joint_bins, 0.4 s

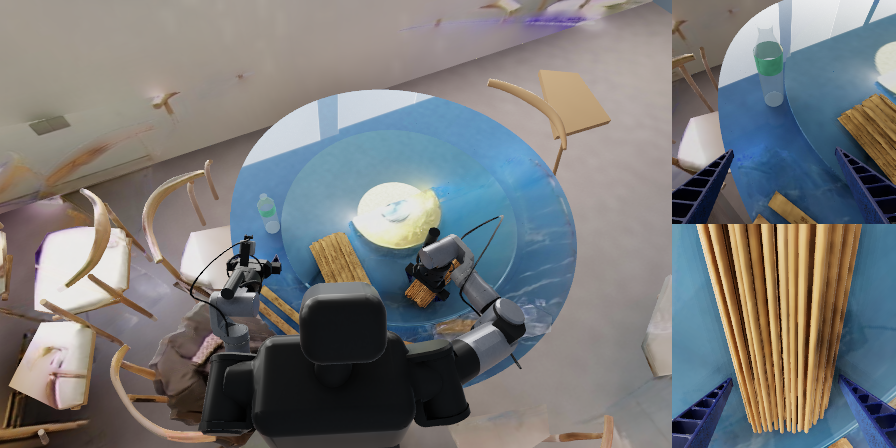R joints -37 -58 34 -88 -66 84 -17, 353 -331 16, 0 0 -100, -73 -69 0, 103. L joints -7 8 8 -139 14 83 93, 440 224 191, 82 -11 -56, -14 -99 0, 103. Camera -129 -11 1348, 50 -2 -86, -5 -100 -1

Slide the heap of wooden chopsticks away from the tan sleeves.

128 129 129 129 129 127 127 255 128 128 128 128 128 128 128 255
